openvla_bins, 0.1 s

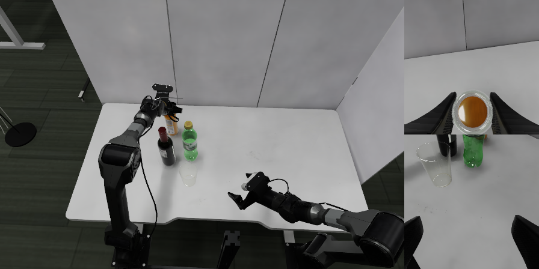R 138 185 946, -59 -16 79, 70 -59 40, 94. L -141 -114 1114, 14 -9 99, 98 17 -12, 34. Camera 1024, -1 -57 -82

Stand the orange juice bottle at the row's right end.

128 128 128 128 128 128 244 128 125 125 128 128 128 37
